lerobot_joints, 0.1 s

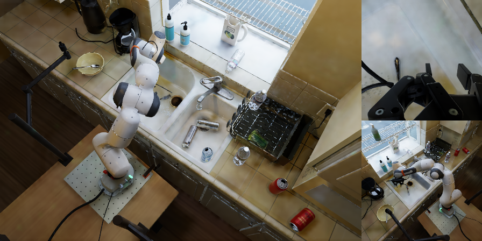R joints -13 34 44 -95 -3 115 58, 558 322 24, -25 28 -93, 51 85 12, 44. Camera -113 -530 1410, 35 28 -89, 64 -77 1
{"j1.pos": -13.3, "j2.pos": 33.9, "j3.pos": 44.3, "j4.pos": -94.6, "j5.pos": -2.7, "j6.pos": 114.5, "j7.pos": 58.3, "grip.pos": 50}

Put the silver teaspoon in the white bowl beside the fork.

{"j1.pos": -13.9, "j2.pos": 44.6, "j3.pos": 37.9, "j4.pos": -95.1, "j5.pos": -13.3, "j6.pos": 121.3, "j7.pos": 53.4, "grip.pos": 50}
